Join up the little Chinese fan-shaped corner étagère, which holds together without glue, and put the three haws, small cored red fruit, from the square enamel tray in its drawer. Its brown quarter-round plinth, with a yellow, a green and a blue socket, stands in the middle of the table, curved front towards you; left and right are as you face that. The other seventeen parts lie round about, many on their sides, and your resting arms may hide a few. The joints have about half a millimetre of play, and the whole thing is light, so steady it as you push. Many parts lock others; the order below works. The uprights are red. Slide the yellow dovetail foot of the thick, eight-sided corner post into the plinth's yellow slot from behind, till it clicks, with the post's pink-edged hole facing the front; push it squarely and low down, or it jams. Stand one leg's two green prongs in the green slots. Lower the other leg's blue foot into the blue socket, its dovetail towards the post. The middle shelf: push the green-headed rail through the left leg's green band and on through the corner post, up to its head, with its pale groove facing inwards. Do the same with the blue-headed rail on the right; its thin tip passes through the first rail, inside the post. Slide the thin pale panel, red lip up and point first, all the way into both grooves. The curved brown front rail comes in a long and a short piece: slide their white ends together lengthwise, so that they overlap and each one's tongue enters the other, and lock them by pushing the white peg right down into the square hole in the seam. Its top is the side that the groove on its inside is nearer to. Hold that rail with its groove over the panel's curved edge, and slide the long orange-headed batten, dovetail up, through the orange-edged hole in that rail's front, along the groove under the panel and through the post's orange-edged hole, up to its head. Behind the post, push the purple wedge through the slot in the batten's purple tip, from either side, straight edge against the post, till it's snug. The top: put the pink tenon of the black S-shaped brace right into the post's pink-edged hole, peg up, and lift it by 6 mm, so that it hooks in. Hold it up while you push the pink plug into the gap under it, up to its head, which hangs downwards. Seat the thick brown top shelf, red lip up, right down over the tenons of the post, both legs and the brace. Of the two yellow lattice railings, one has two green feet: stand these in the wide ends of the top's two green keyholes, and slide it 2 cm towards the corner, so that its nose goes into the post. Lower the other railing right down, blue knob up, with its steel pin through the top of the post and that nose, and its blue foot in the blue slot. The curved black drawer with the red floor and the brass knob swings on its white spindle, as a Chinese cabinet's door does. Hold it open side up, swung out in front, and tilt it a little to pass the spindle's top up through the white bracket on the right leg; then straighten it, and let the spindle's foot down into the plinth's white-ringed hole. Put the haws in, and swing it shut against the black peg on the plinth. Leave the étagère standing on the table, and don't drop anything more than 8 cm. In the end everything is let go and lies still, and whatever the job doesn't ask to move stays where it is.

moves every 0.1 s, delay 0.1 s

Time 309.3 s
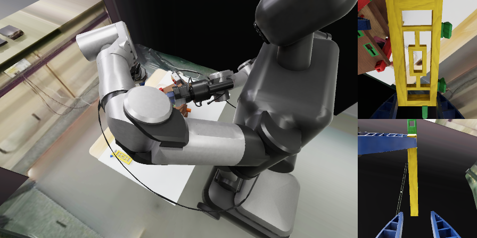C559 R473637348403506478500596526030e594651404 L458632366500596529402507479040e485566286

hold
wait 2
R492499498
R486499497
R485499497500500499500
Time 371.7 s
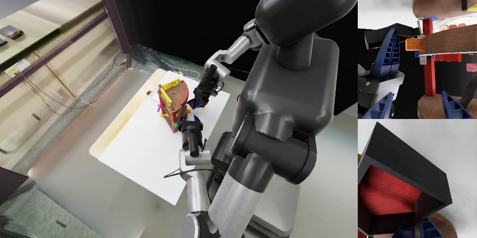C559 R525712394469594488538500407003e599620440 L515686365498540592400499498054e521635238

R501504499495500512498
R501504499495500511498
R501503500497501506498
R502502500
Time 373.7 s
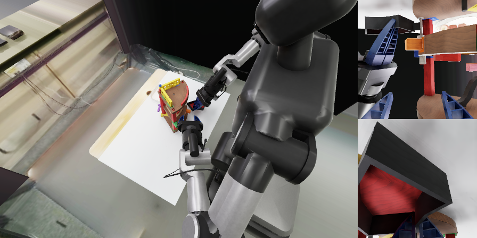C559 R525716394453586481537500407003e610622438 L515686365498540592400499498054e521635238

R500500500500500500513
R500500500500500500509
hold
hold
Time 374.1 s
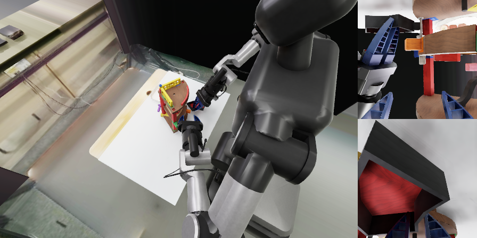C559 R525716394453586481537500407015e610621439 L515686365498540592400499498054e521635238

hold
R506486503
R513473506
R514469509502499499522
R513470509503498498522
R504465519505496498512
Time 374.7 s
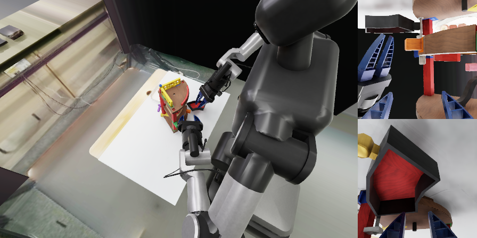C559 R530707396455587482538501408030e613613442 L515686365498540592400499498054e521635238

R498461530507494498500
R486471535508494499500
R480484533507496498500
R478491531505497498500
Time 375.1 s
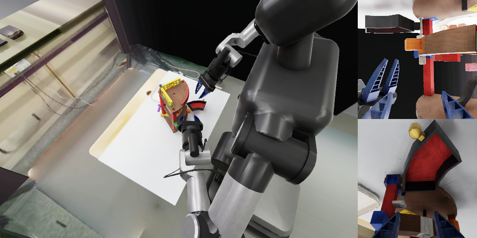C559 R528696406459590486545506411037e611601447 L515686365498540592400499498054e521635238

R475495531505497499500
R474500531505497499500
R474502527504497499500
R473505526504498499500
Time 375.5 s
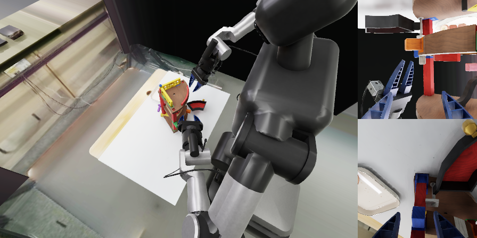C559 R519695418462592490550511414037e604599447 L515686365498540592400499498054e521635238

R473508525504498498500
R474509524504498498500
R473510524504498499500
R473512522504498498500
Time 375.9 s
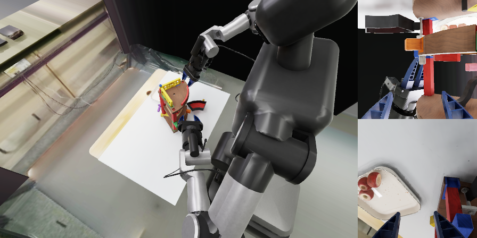C559 R509698428465593494554515417037e594602446 L515686365498540592400499498054e521635238

R474513521503498498500
R474515519503497498500
R478517518504498498500
R481514513504498499500
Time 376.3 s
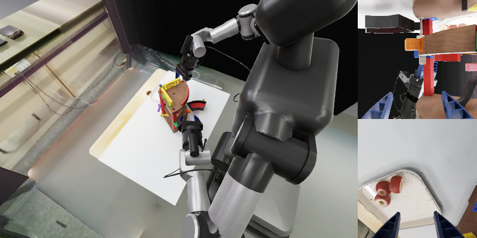C559 R499704436468595497558517420037e584607442 L515686365498540592400499498054e521635238

R485511510503498499500
R490507507
R493508504501500499500
R494509503502499499500
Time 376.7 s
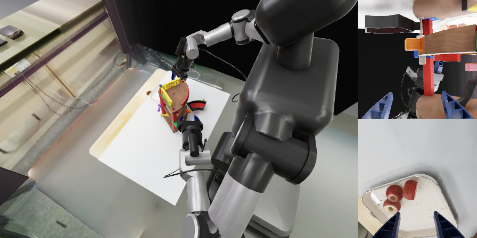C559 R494708440469595500560519422037e577611439 L515686365498540592400499498054e521635238

R495508502
R496506503501499499500
R495505502501499499500
R495505501
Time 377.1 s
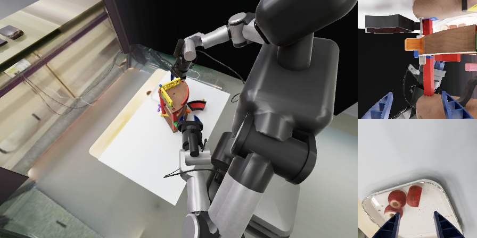C559 R492711441470596501562520424037e574613436 L515686365498540592400499498054e521635238

R496506501501499500500
R497505502502499500500
R498503501
R498500500
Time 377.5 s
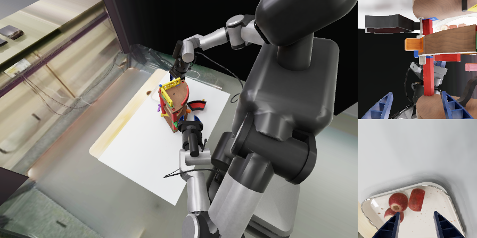C559 R491714442471596502563521425037e572614435 L515686365498540592400499498054e521635238

hold
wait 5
R497508499
R495515499
R495516497
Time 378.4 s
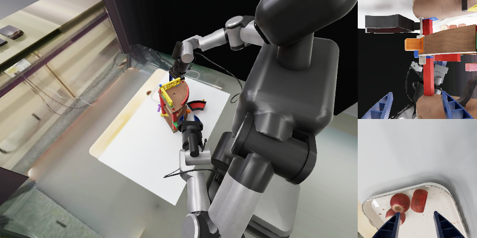C559 R490715442471596503563522426037e571615433 L515686365498540592400499498054e521635238

R498511499
R498509499
R498508500
R498508499
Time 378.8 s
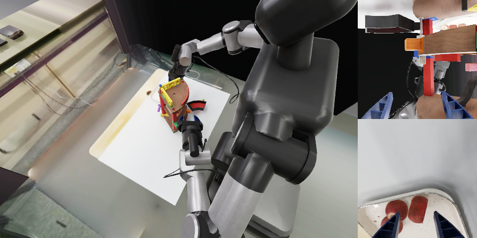C559 R489720441471596503563522426037e568618430 L515686365498540592400499498054e521635238

R498505500
R499506500
R498506500
R499507499
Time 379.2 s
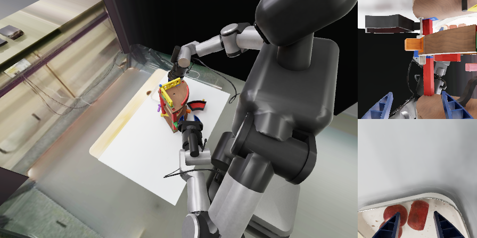C559 R488722442471596503563522426037e566620427 L515686365498540592400499498054e521635238

R499504499499501500494
R500501500499501500494
R500500500500500500488
R500500500500500500488
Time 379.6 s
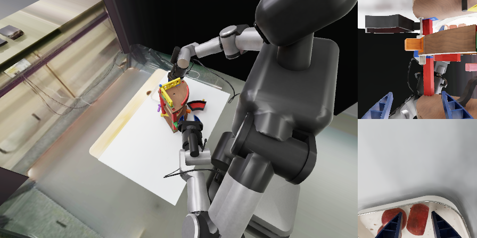C559 R487724442471596503563521425030e565621426 L515686365498540592400499498054e521635238

R500500500500500500488
R500500499499500500488
R501500499499500500490
R501500500500500500492
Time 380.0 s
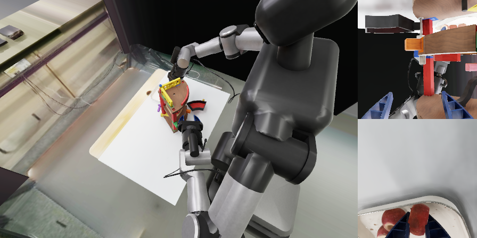C559 R487724442471596503563521425014e565621426 L515686365498540592400499498054e521635238

R501500500500500500493
R501500500500500500493
R501500500500500500495
R501500500500500500504
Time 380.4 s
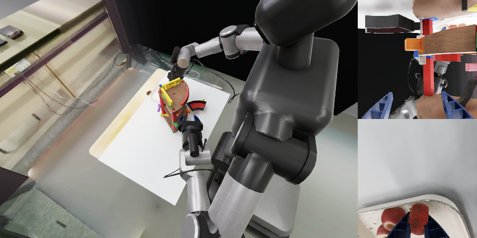C559 R487723441471596503563521425012e565621426 L515686365498540592400499498054e521635238

hold
hold
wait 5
R500488501
R500475500
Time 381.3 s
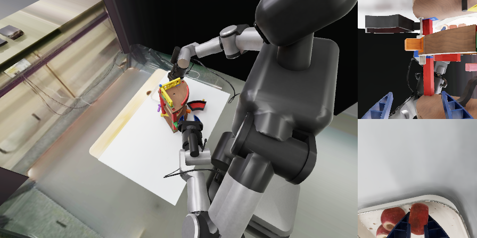C559 R488723441471596502563521425012e566620427 L515686365498540592400499498054e521635238

R504472507
R509476512
R524475509
R534471500
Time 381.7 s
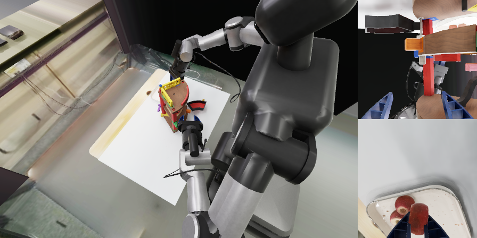C559 R491713444470595503562522425012e572614434 L515686365498540592400499498054e521635238

R536478490
R532485483
R528489481
R526491480
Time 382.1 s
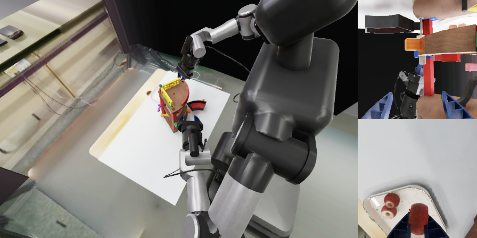C559 R504704441470595503562522425012e586607443 L515686365498540592400499498054e521635238

R527493476
R525495476
R524496475
R524497473
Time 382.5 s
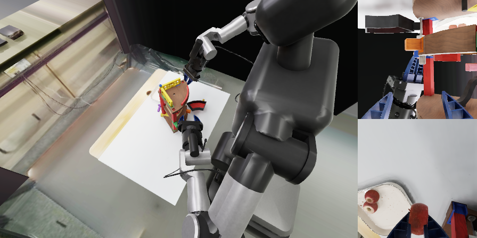C559 R513701432470595503562522425012e594603446 L515686365498540592400499498054e521635238

R522498473
R520501472
R519502469
R518503469
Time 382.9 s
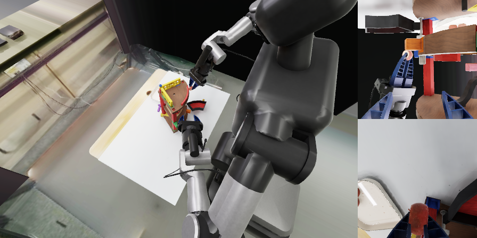C559 R522701422470595503562522425012e598603446 L515686365498540592400499498054e521635238

R513507468
R509511465
R507511465
R501512471
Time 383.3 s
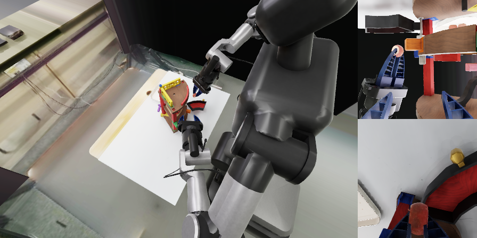C559 R526704409470595503562522425011e598609445 L515686365498540592400499498054e521635238

R496513477
R496511483
R497511493
R497512499
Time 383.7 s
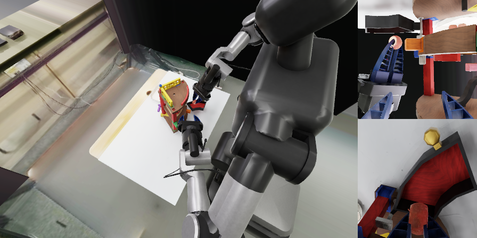C559 R525708401470595502563521425011e594615442 L515686365498540592400499498054e521635238

R497513501
R497511500
R498509500
R499505499
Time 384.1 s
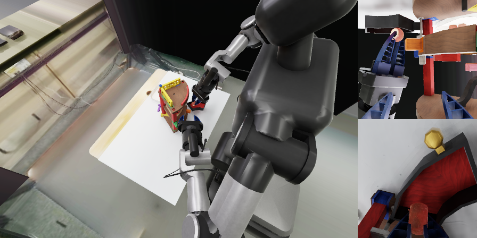C559 R524712402470596503563521425011e594618440 L515686365498540592400499498054e521635238

R499505499
R498506500
R498507500
R498507500
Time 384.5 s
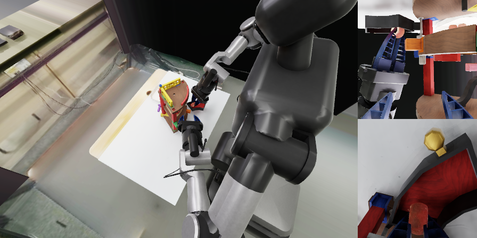C559 R524714402471596503563521425011e593619440 L515686365498540592400499498054e521635238

R498504500
hold
hold
hold
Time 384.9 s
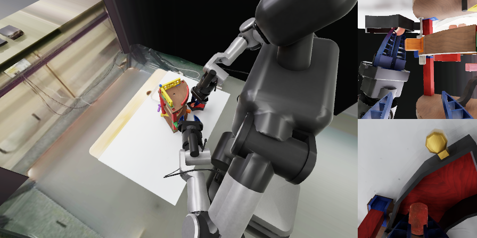C559 R524716402471596503563521425011e593619439 L515686365498540592400499498054e521635238

R499500499500500500519
R500500499500500500519
R500500500500500500512
hold
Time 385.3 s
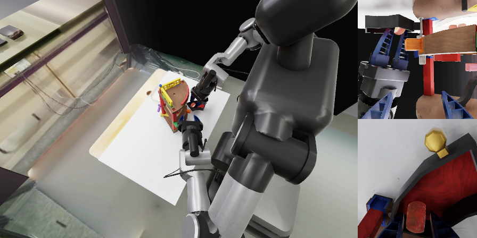C559 R524716401471596502563521425029e593619439 L515686365498540592400499498054e521635238

hold
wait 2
R504485500
R508471499
R505471509499504502514
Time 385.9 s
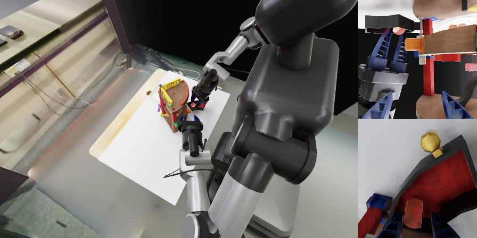C559 R525712401471596502563521425030e594618440 L515686365498540592400499498054e521635238

R503478519497509503514
R498485529496512504508
R492487533496513505500
R491489533497512504500
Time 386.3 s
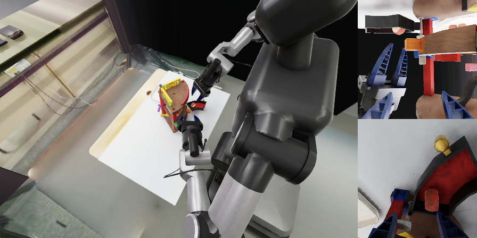C559 R525704409467594502552520417043e600611444 L515686365498540592400499498054e521635238

R486493532497511503500
R481495532497511503500
R478495534498511504500
R486497522499507503500
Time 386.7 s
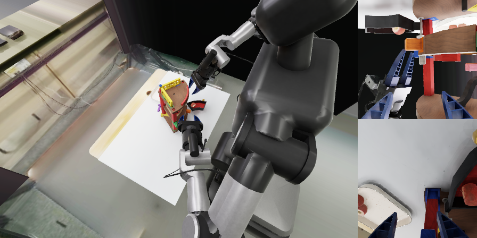C559 R519701421463593502537517409043e602607445 L515686365498540592400499498054e521635238

R484500520499507503500
R478501522497509503500
R472501527497511504500
R481500517498506503500
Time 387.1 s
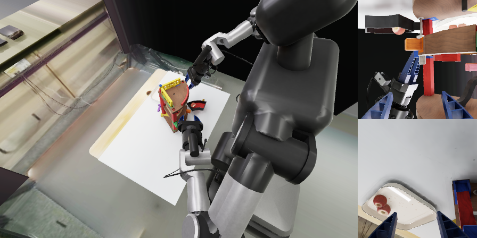C559 R511702430460591504525516405043e600608445 L515686365498540592400499498054e521635238

R481502514498506502500
R475505518497509503500
R468505521497511504500
R481503514498507502500
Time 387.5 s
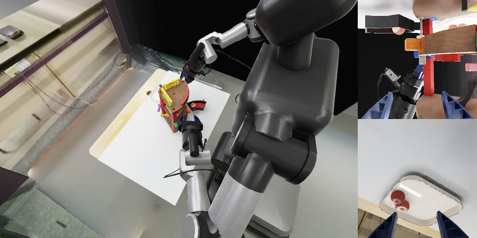C559 R503703437457590506514513402043e595611444 L515686365498540592400499498054e521635238

R479504510498507503500
R472509512497509504500
R466511513496511504500
R479506509498507502500
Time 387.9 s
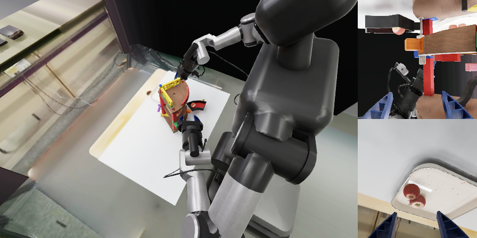C559 R493706443454588508501509400043e589616440 L515686365498540592400499498054e521635238

R481506503498507503500
R479510501497509503500
R479511498497508503500
R482508499498507503500
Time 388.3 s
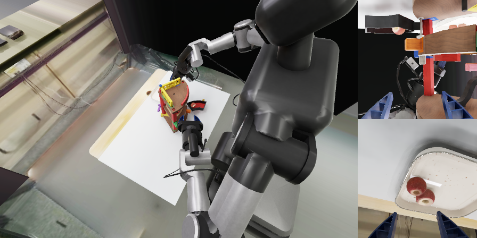C559 R485710444452587510490506401043e582620436 L515686365498540592400499498054e521635238

R488506500498505502500
R491505497498504501500
R492504497499504501500
R493504495499503501500
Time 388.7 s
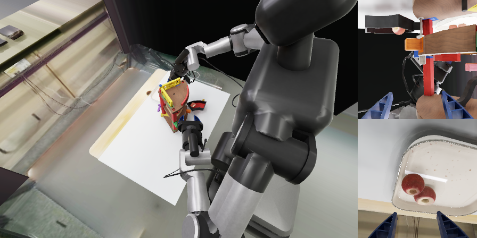C559 R480713444450586511482503402043e578623432 L515686365498540592400499498054e521635238

R494504496499503501500
R494503497499503502500
R494503496499503502500
R496505496
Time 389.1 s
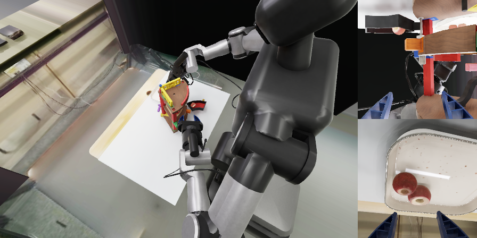C559 R478714442449585513478501402043e576625430 L515686365498540592400499498054e521635238

R497503497
hold
hold
hold
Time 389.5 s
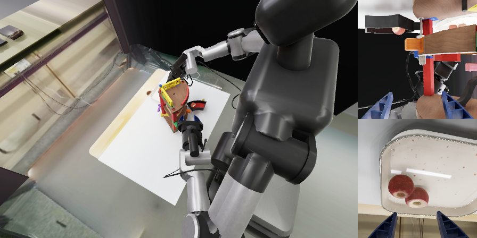C559 R477715442449585513477501403043e575626429 L515686365498540592400499498054e521635238

hold
R496507500
R493513501
R493515502
R495510502
R496507502
